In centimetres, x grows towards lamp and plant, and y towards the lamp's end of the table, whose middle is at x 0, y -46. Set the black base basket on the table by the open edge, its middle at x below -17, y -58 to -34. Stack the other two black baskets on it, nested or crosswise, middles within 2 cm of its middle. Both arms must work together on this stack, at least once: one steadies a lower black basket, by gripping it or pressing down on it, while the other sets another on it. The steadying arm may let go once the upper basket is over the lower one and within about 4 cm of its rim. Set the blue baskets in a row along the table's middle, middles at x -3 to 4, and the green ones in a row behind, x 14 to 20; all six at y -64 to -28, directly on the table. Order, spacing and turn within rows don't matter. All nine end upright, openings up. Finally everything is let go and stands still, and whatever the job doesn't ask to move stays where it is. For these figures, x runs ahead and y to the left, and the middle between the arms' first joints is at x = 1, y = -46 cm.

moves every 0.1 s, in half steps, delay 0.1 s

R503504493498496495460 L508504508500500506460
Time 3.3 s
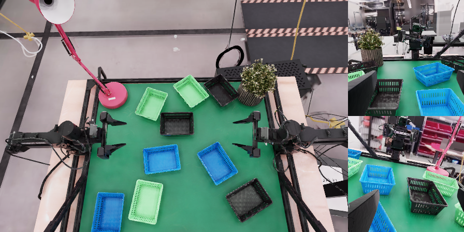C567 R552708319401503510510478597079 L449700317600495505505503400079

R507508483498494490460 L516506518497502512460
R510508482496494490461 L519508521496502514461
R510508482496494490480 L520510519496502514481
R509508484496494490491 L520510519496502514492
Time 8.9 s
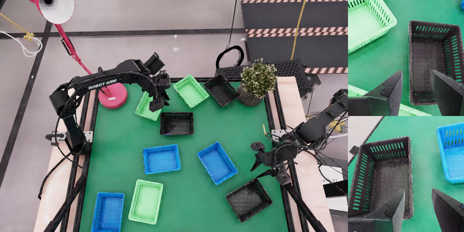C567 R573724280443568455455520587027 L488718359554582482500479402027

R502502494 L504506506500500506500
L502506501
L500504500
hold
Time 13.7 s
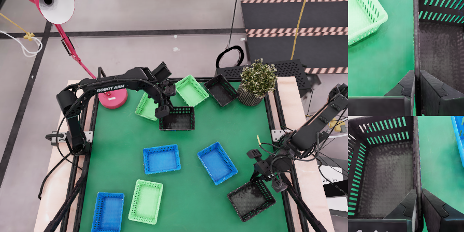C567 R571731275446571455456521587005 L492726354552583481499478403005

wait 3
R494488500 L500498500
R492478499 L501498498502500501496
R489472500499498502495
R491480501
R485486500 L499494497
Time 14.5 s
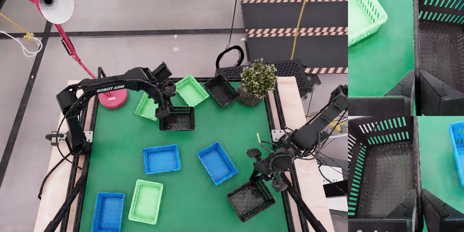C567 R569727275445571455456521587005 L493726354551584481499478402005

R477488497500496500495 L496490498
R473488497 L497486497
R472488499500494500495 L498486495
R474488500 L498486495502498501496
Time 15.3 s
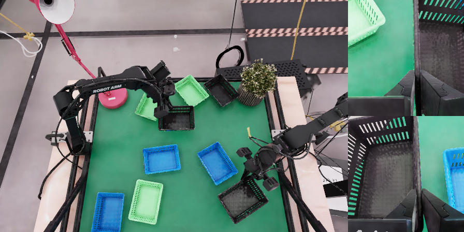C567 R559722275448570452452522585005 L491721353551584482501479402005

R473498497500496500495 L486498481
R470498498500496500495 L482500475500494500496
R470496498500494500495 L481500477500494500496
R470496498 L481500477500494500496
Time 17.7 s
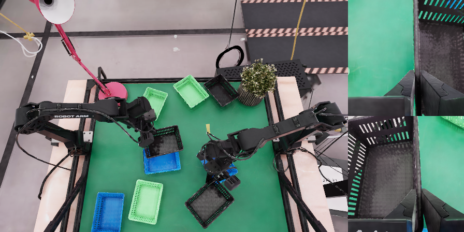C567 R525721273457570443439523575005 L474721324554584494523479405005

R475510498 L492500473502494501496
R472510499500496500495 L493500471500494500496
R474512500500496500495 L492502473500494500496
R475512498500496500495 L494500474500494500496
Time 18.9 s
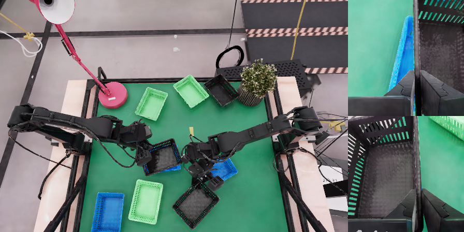C567 R512730272461570441434523571005 L471721307554584501534479408005

R492528499500498500495 L499498471502494501496
R492528499 L502496470501494498496
R494524500 L502496475499494497496
R497518501 L506498474501494498496
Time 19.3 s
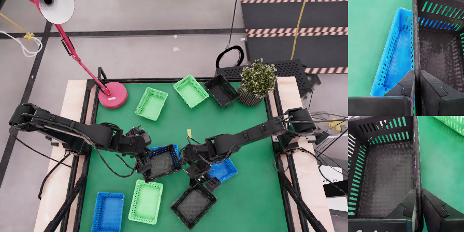C567 R510734272461570440433523571005 L470722301553585504538480409005

R500514500 L509496473501494498496
R502514501 L510496472501494498496
R500514500 L508498471500494500496
R500512500 L508496471500494500496
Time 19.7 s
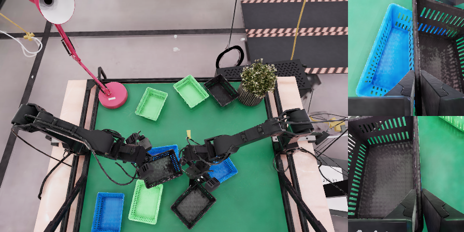C567 R510737272461570440433523571005 L472722296553585506541480411005

R502512501 L508496471501494498496
R502512501 L510498472501494498496
R502512501 L508500475500494500496
R500508500 L508500475500494500496
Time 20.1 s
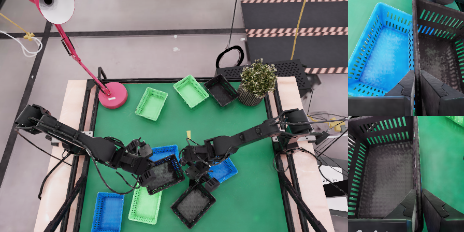C567 R510739272461570440433523571005 L474721290553584508545480413005

L511498474502494501496
L514498471502494501496
L514498473500494500496
L514498473501494498496
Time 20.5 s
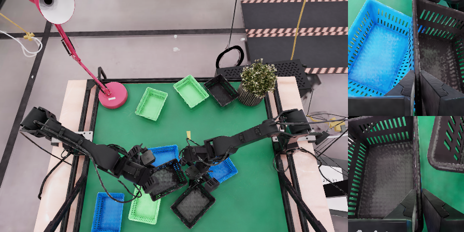C567 R510739272461570440434523571005 L476721286553584510548481414005

L514498473501494498496
L514500473500494500496
L512498477500494500496
L514498478502494501496
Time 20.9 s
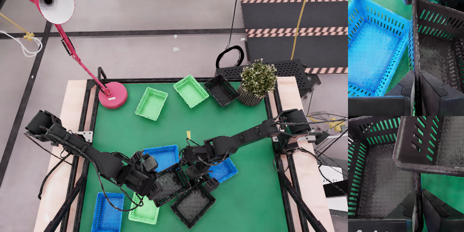C567 R510739272461570440433523571005 L478721281552584513552480417005

L517498475501494498496
L517498475500494500496
L516498477500494500496
L519498475500494500496
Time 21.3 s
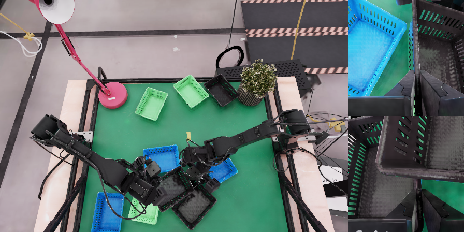C567 R511740271463570439433525570005 L481721277551584516556482419005

R497496503 L521498472501494498496
R496496505 L521498472501494498496
R492498508 L520502474
R489496511 L522502474498496499496
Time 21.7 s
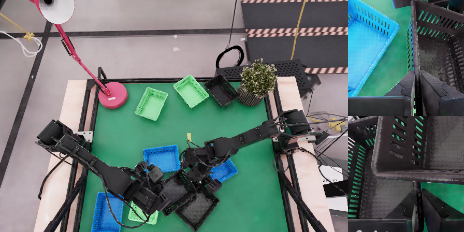C567 R513740269466570437431527568005 L483720273550584520559484421005

R489496511 L525502471498494499495
R486494512503504503495 L528504470498494499495
R486494513503504503495 L531506472498494499495
R486494512503504503495 L535508474499496497494
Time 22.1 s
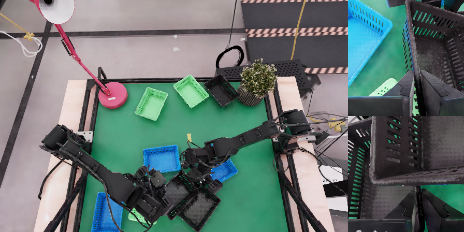C567 R514740269467570437431528567005 L485719269549585522562484423006

R484494513502506505495 L537512474497496497494
R484494513502506505495 L540512473497496497494
R486496513503506503495 L542514472
R484494513503506503495 L542518472498496499492
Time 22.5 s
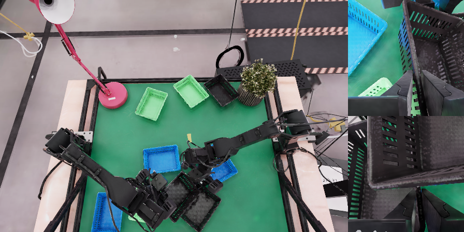C567 R514740268468570436431528566005 L487717266549584524565484426010

R482494512502506505495 L541522474498496499491
R484496513504506506495 L540524478498498499490
R486494513502506505495 L539526480498498499489
R484494513502506505495 L540528482498498499488
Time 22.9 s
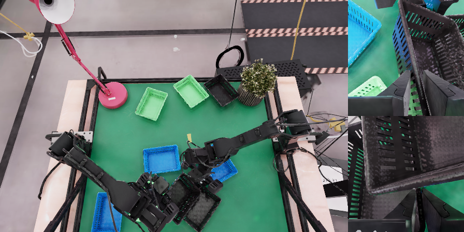C567 R514740268467570436431528567005 L489716264549584524566483427013

R483494515503506503495 L540528482500498500488
R484494513503504503495 L539530484500498500487
R500500500500500500495 L500500500500500500490
R500500500500500500495 L500500500500500500490
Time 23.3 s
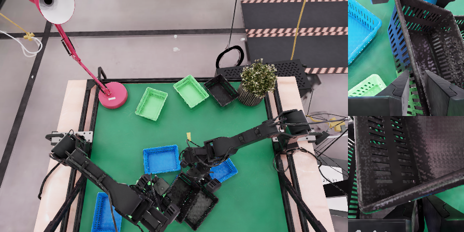C567 R512740271464570439432525569005 L487717264546585526568485428010

R498506504 L517512496504498502495
L503508499504500502495
L499500497500500500495
hold
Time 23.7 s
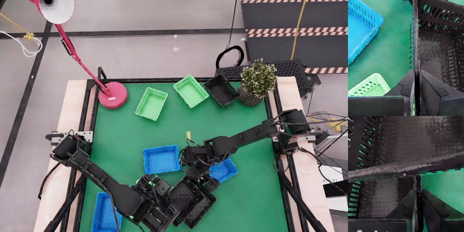C567 R511740271463571440433524570005 L488719264545585527568487428005

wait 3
L503500493499500497495
L505500487499498493495
L509502484498498490495
L511504483497498492495
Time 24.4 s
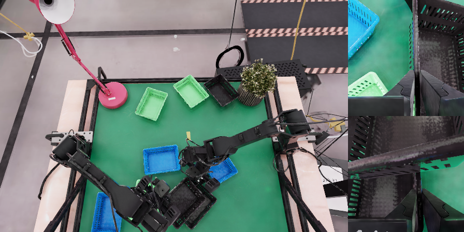C567 R511740271463571440433524570005 L489719262548584526568484428005

L511504485497498492495
L510502487497498492495
L508504490498498495495
L508502490498498495495
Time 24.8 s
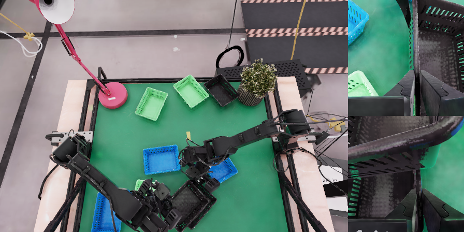C567 R511740271463571440433524570005 L491719259552582525568478430005

L509502493
L510502496498498495495
L510502496
L510502496500498496495
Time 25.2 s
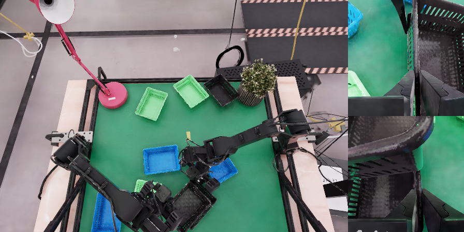C567 R511740271463571440433524570005 L493720258554581524568476431005

L510502496500498496495
L509500495498498495495
L509500495
L505502498
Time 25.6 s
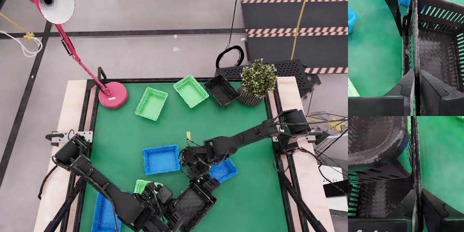C567 R511740271463571440433524570005 L495720257556579524568473432005

L506502500499500497495
L507502499500500496495
L509502499500498496495
L510502498499500497495
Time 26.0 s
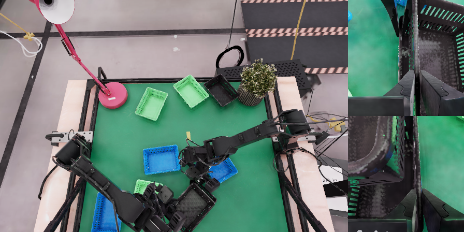C567 R511740271463571440433524570005 L496720257558578524568471433005

L507502499
L504500500
hold
hold
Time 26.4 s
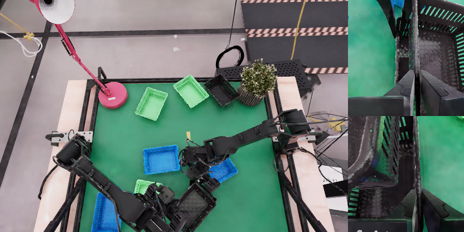C567 R511740271463571440433524570005 L497720256559578524567470433005

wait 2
R500500500500500500514
R500498500500500500509
R502498501500500500507
R503498503
R505490509 L503504503
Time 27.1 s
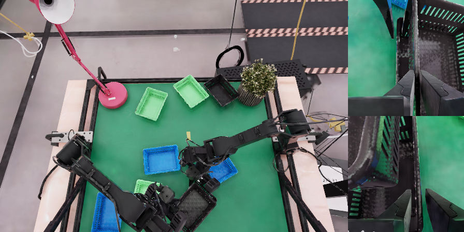C567 R511740271463571440433524570014 L497720256558578524567470433005

R509482515 L511508511499498497495
R511476515 L514510513
R510482513 L511510511
R510482513500500500513 L508512508
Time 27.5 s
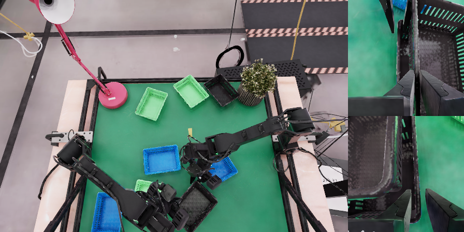C567 R513736274463571440433524570014 L499722258559577524568469433005

R511480515500500500513 L504518506
R513478516500500500508 L506520507
R513476514 L506522507
R512476514 L508522508
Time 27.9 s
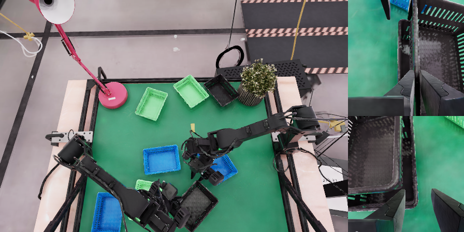C567 R515733277463571440433524570026 L500725259559577523567468433005

R511474515 L506522507
R507482509 L504514506
R507482509 L503514503
R507478514 L502518501
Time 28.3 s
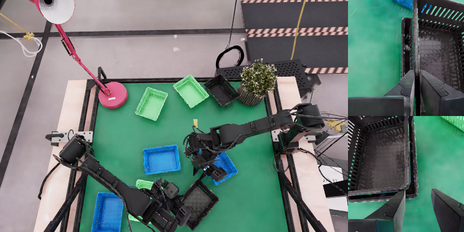C567 R517729280463571440433525570026 L501728260559577523567468433005

R509472515 L502520501
R509476515 L499522502
R505488509 L500522500
R502496501 L500524500
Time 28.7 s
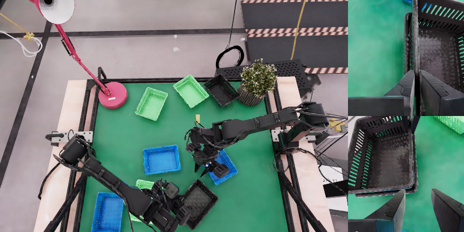C567 R518724283463571440433525570026 L501733261559577524568469433005

L500518500
L500508500500500500522
L500502500500500500522
L500500500500500500518
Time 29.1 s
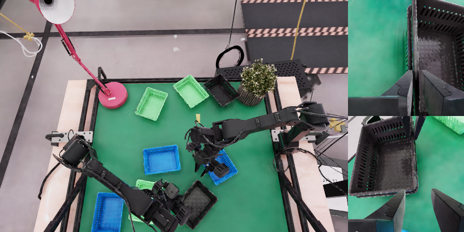C567 R518724282463571440433524570026 L501735261559577524568469433016

L498498499
L496490500
L496484500
L496480500
